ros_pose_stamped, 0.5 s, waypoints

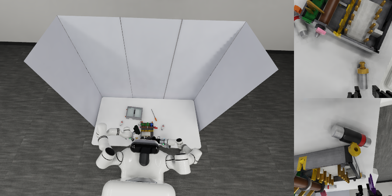R 223 -33 88, 12 87 -49, -99 16 5, 8. L 237 140 54, 5 -8 -100, -87 -49 0, 30. Camera -82 -11 1504, 50 2 -87, 6 -100 1
right_pose: {position: {x: 0.2231, y: -0.0331, z: 0.0878}, orientation: {x: -0.549, y: 0.664, z: 0.344, w: 0.372}}
right_gripper: {position: 0.0076}
left_pose: {position: {x: 0.2370, y: 0.1398, z: 0.0539}, orientation: {x: 0.863, y: -0.503, z: 0.039, w: 0.021}}
left_gripper: {position: 0.0300}

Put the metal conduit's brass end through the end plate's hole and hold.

right_pose: {position: {x: 0.2231, y: -0.0334, z: 0.0877}, orientation: {x: -0.549, y: 0.664, z: 0.344, w: 0.372}}
right_gripper: {position: 0.0000}
left_pose: {position: {x: 0.2410, y: 0.1274, z: 0.0195}, orientation: {x: 0.863, y: -0.503, z: 0.039, w: 0.024}}
left_gripper: {position: 0.0307}
